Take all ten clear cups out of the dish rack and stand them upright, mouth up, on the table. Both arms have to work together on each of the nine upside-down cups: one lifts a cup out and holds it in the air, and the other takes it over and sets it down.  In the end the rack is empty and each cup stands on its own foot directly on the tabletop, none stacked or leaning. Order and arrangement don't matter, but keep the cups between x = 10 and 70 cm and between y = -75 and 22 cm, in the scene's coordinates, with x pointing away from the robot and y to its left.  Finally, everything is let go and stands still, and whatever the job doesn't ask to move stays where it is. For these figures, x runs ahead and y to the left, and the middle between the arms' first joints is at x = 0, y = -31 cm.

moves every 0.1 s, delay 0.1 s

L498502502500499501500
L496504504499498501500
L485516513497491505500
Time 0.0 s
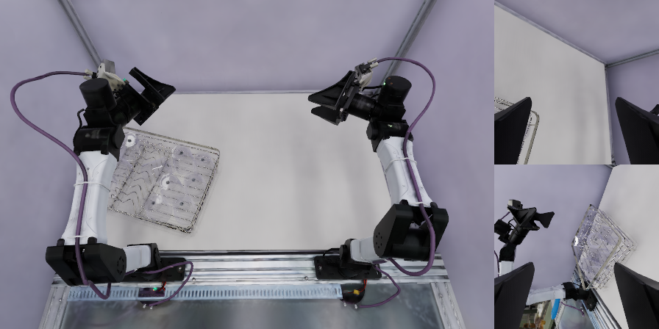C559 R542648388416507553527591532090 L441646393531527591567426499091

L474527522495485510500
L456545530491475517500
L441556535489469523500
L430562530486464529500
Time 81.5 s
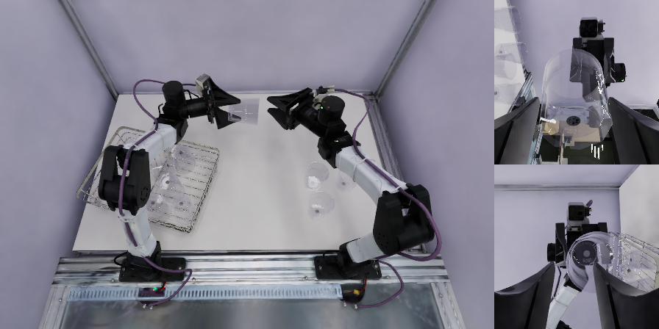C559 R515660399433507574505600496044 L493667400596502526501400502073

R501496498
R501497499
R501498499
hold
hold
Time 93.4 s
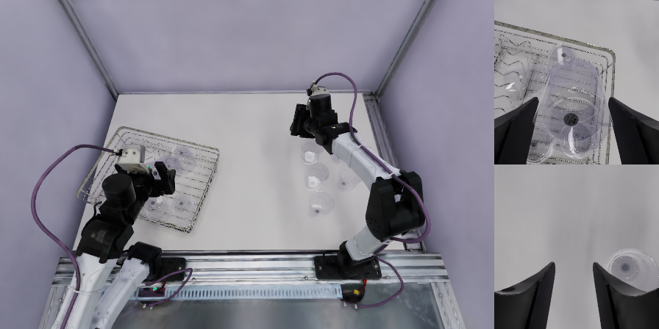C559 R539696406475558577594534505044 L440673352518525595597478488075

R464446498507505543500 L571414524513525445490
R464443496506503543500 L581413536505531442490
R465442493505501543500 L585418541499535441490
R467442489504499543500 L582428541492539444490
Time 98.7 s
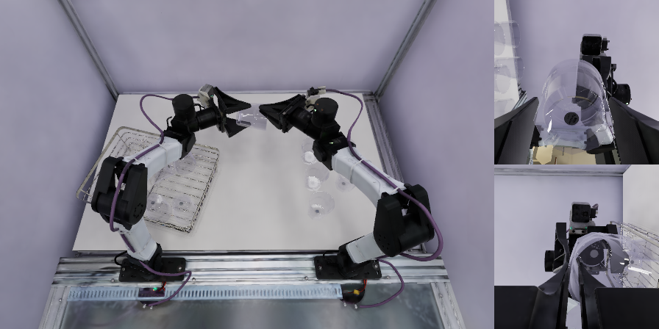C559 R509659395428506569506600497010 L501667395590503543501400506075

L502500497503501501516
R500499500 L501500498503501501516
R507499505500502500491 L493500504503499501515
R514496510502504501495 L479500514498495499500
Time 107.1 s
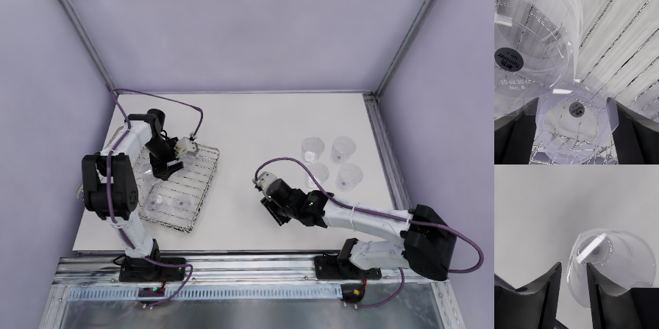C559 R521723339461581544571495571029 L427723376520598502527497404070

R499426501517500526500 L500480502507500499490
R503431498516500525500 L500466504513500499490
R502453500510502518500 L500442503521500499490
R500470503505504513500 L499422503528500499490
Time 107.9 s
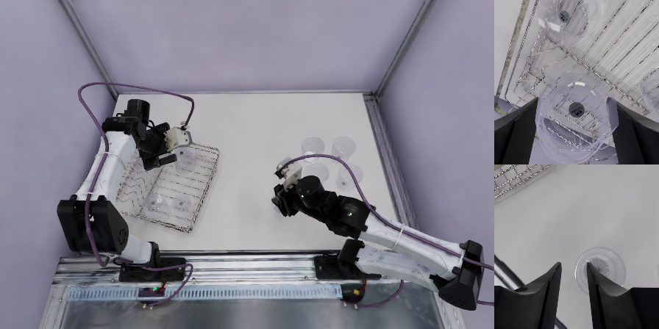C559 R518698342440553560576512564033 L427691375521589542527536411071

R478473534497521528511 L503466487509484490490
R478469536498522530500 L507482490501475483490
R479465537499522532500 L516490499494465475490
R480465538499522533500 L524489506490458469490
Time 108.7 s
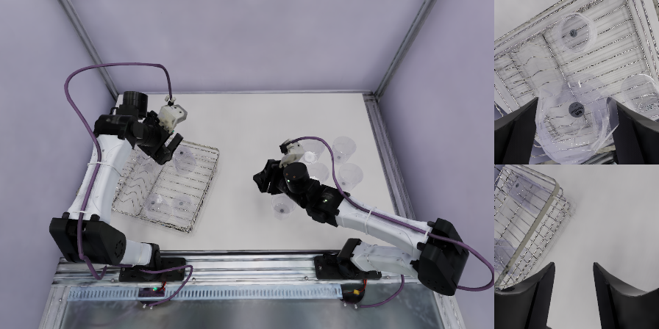C559 R507694360447538576579553530044 L437684375524585547582508443071

R490462537500519535500 L552474529485450460490
R491461537501519535500 L555474529484451460490
R494460537501518536500 L556473531483451460490
R495459537502517536500 L557473531482451460490
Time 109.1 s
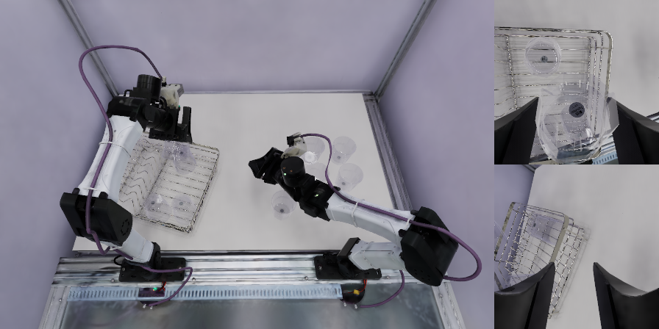C559 R504692369452529583567573514044 L451680383529584546596474487071

R498458536502517537500 L557471532480451460490
R500457536503516537500 L557471533479451460490
R502457534504515538500 L556471534479454462490
R505456534504515538500 L555473534479456463490
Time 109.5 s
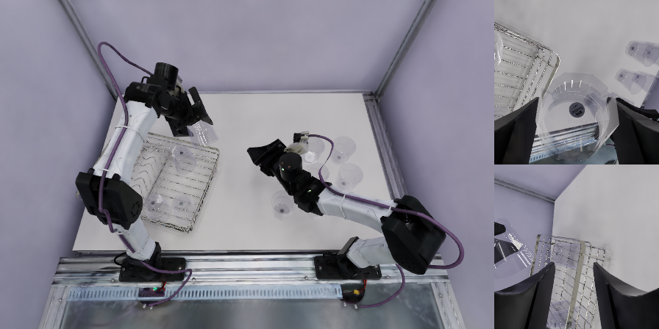C559 R504689379458519589546589502044 L467677392535583544578448536071

R507456532505514538500 L552476532483464469490
R509457530505514537500 L549478530486472473490
R510458527506512534500 L542481525492483481490
R510460523506510531500 L536483521497491486490
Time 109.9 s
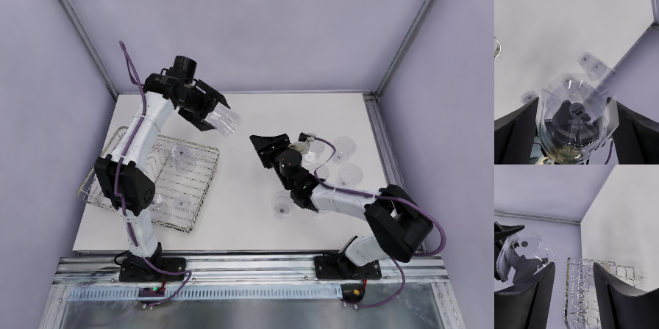C559 R505686387466510594519598496044 L481676401540582541550442564071

R508462517507508525500 L525484514500495490490
R506465512507506520500 L517484509502498493490
R504468508507504514500 L510482507503499494490
R504471506506503510500 L507481507505499495490
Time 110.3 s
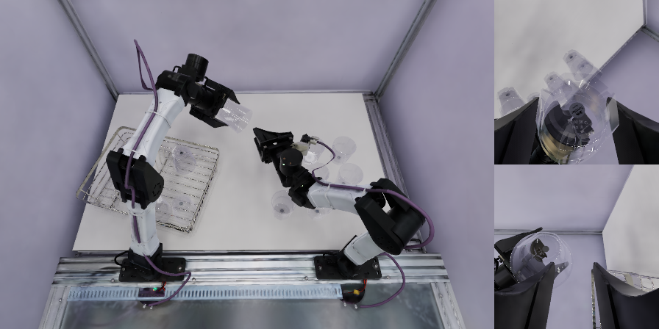C559 R507683390470504595503600497044 L486677404542581540546443568071

R504474505505502507500 L506482506505500495490
R503477505505502506500 L505484505504500495490
R503477505505502505500 L505484505504500495490
R502478504505502504500 L505484504504500495490
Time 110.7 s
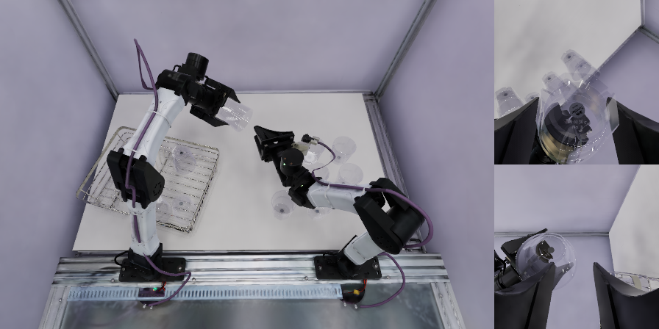C559 R507681391471502596499600498044 L487676404542581540545442568071

R501482503504501503500 L505484505504500496490
R501488501502501502500 L504486505504500497490
R501494500 L503489504504500498490
R501497499 L501498503
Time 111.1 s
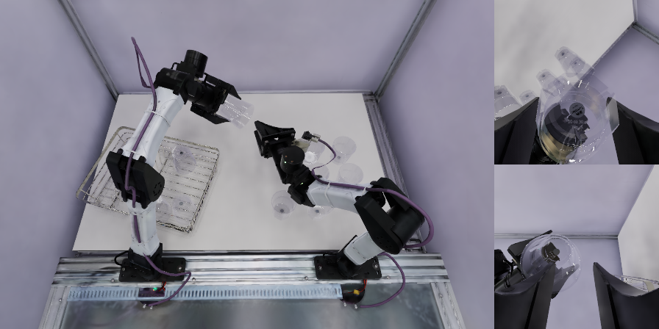C559 R507677392472498596497600501044 L487672405545578543543439566070

R500498499 L500503501
L500503500
L500504499
L500504499
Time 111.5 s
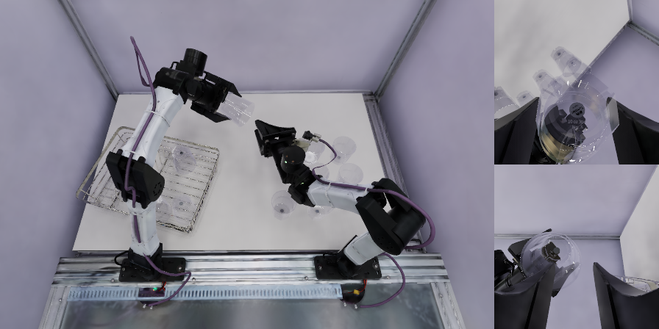C559 R508676392473497596496600502044 L488671405545577544543438566070

R499502499 L500504499
R499502499 L499504499
R499502499 L499504499
R499502500 L499504499
R499503500 L500502499
R499502500
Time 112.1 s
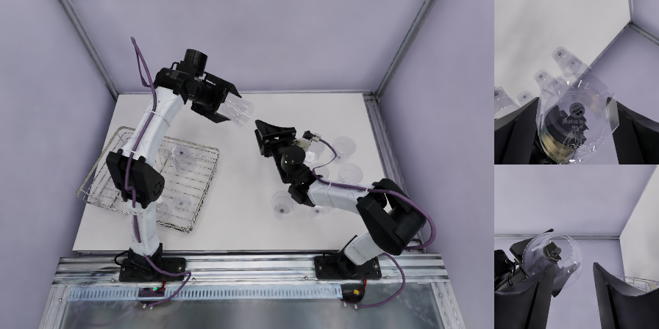C559 R508676392473497596496600502044 L488673405545578543543438566070

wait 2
L503499498500501500490
L506499496
R499503500 L520499487500505500490
R499505500 L532499479500509500490
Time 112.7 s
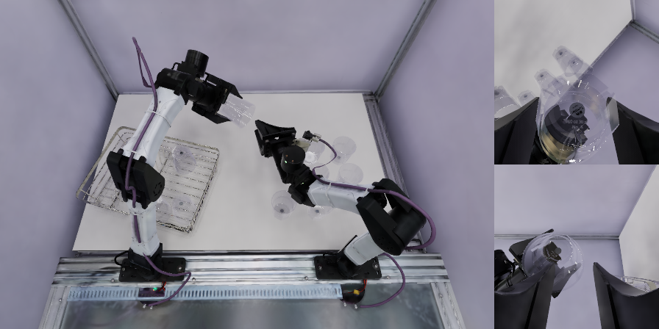C559 R508676392473498596496600501044 L490673404546578543544438565070

R499506501499499499500 L535499476500510500490
R499507501 L533499477500509500490
R498506501 L519499486500505500490
R498506500 L507499494
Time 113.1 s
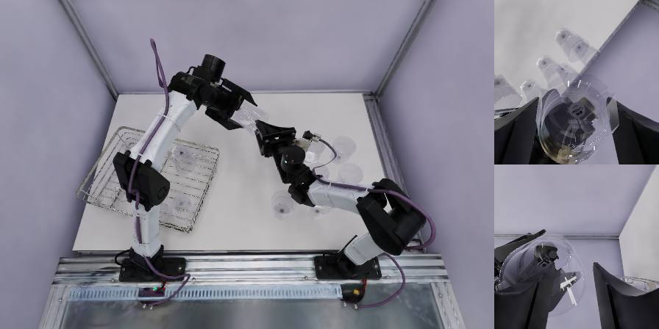C559 R508676392473498596496600501044 L500673397550578538550438561070

R498506500499499499460
R498506500499499499460 L497499502
R498507500499499499469 L497499502
R498502500501499500493 L498500499
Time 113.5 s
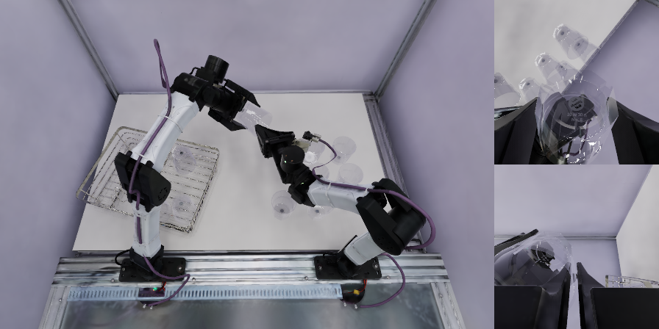C559 R508677392473499596498600500008 L502672396550578538550438561071

R498502500501499500493 L498500499
R499502500500500500493
hold
hold
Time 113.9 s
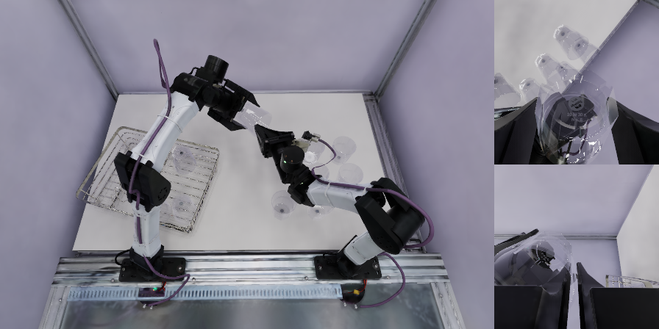C559 R507677392473499596497600501008 L501672397550578538550438561071

hold
hold
L499500499500501500521
L498500500500501500520
L487500508500498500520
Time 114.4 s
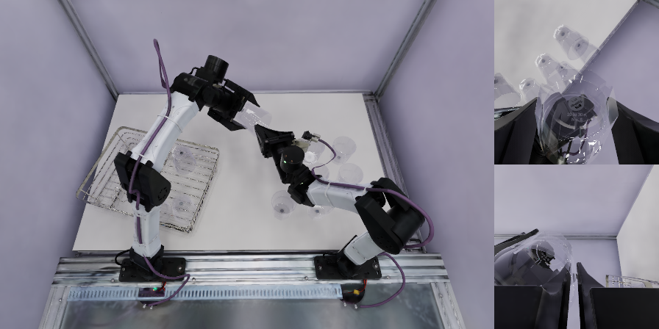C559 R507677392473499596498600501007 L501672396550578538550438561079

R500500499 L475500517500493500500
R499499499500499501494 L453500530500487500500
R499499498 L433501542500482501500
R499499499501499500494 L433501539500482501500
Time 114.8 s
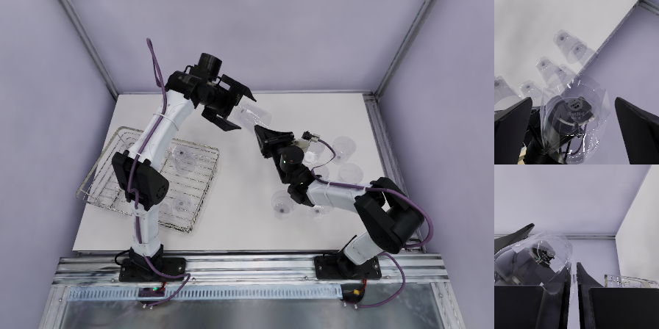C559 R507678392473499596498600500007 L492672403548577541545438564089

R498500499501499499494 L442501531500484501500
R499505501500498491494 L465501515502492502500
R499511503499498484494 L481502505503498504500
R501521506498495470494 L484504496509506510500
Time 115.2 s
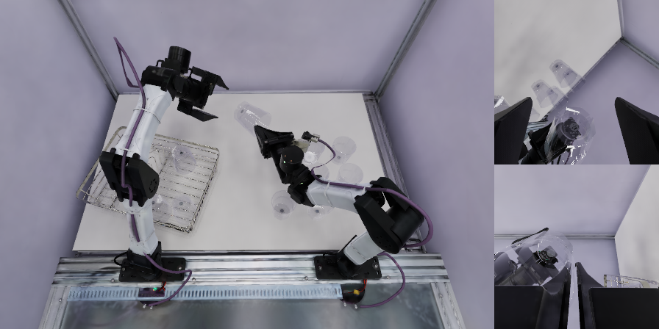C559 R507679392472501596500600499007 L477673410542578547537438569089

R504527508497493459494 L479502492516512516500
R510529509497489451494 L469503487524518523500
R513530506497486447494 L462500487531522529500
R517531500497482445494 L455503488534524533500
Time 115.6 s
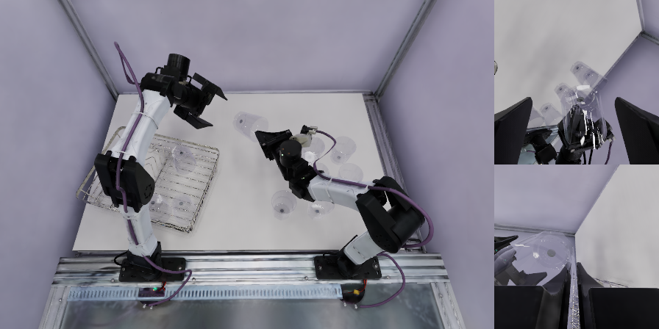C559 R509691395469519593540591495007 L472678403538579548558439554089

R521529495496479445494 L451505492536524536500
R525525490496475447494 L449510493535524539500
R529520487496473450494 L448514493533524541500
R532515482495470453494 L447515493531523542500
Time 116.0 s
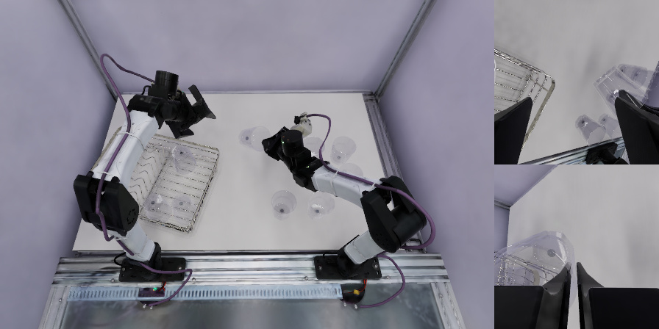C559 R516702393467542584580561501007 L460684395529575560586452518089

R533513479494468455494 L447514493530522543500
R534510475494466458494 L452516497525519539500
R535507472493464461494 L458518501520516535500
R533511470491464466494 L470522509512510526500
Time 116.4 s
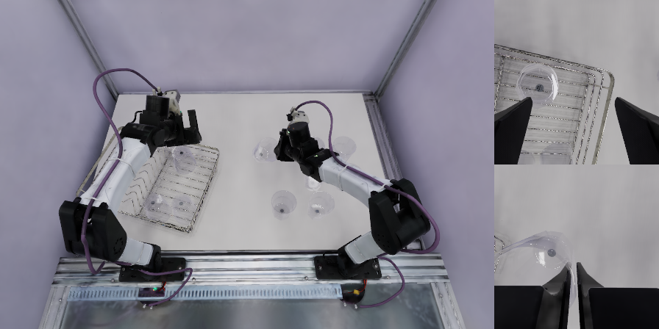C559 R526709388467563571594526521007 L448691388519570569598484488089

R531514470489465470494 L478528513505506519500
R523519475488471477494 L485526514500502512500
R517524479487476482494 L489526515498499508500
R509523486489484488494 L490522511498497505500
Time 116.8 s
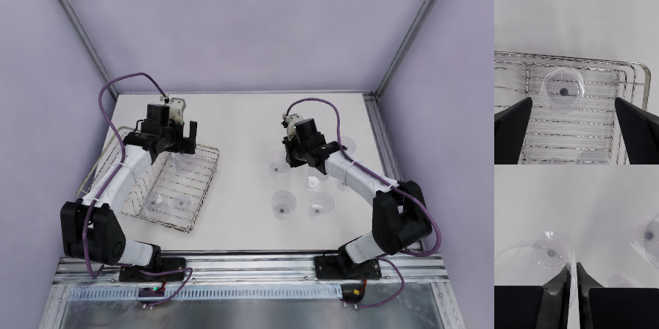C559 R533713382467576556590508542007 L444698389516571568598497480089

R505519490491489492494 L491515509499496503500
R503507494495493496494 L492508507500496502500
R501498499498496499494 L492505507501496502500
R500494501500497500494 L492505507501496502500
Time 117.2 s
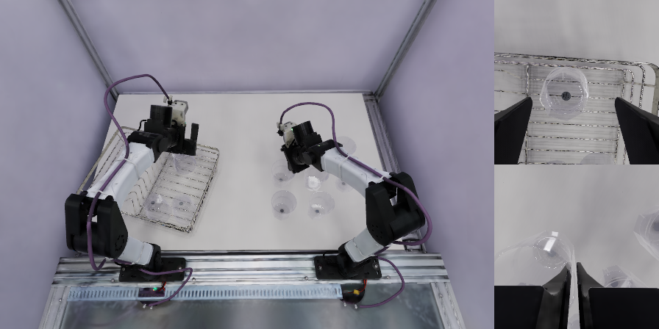C559 R535720379470584545587504550007 L444702390515573566598499479089

R500494502 L492504506501495501500
R500494501 L492504506501495501500
R500494501 L493504505501496501500
R500495501 L495504503500497501500
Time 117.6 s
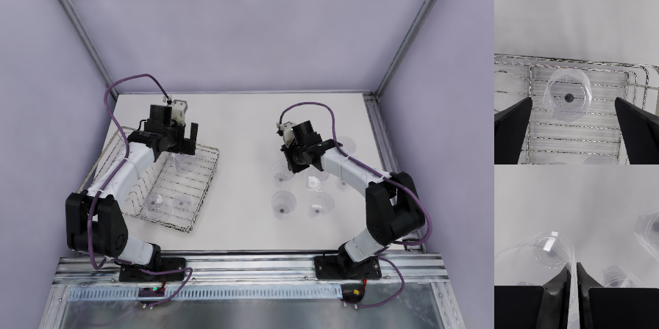C559 R535719379469584545586504551007 L443702391513573567598501481089

R500497501 L498503501
hold
hold
hold
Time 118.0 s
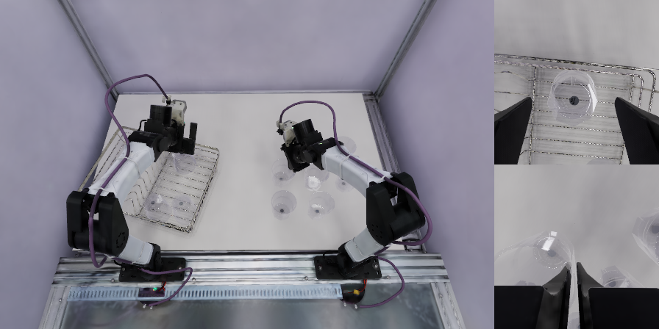C559 R535719379469584545585505552007 L442703392511573568598502482089

hold
hold
hold
R500500500 L501503500
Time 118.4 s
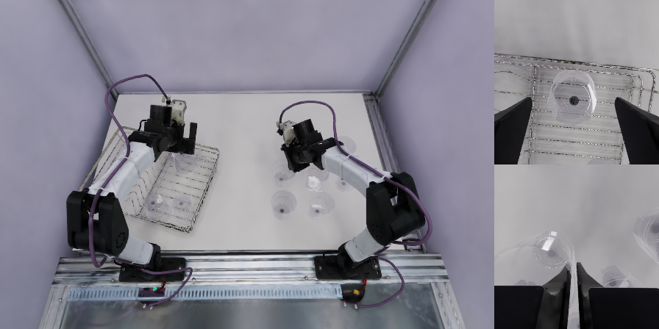C559 R535719379469584545585505552007 L442703392511573568598501482089

R500502500499500500494 L501506500498500500500
R500507500498500499494 L501521500494500501500
R501513499496500498494 L501533501490500501500
R501516498495500498494 L501543500487500502500
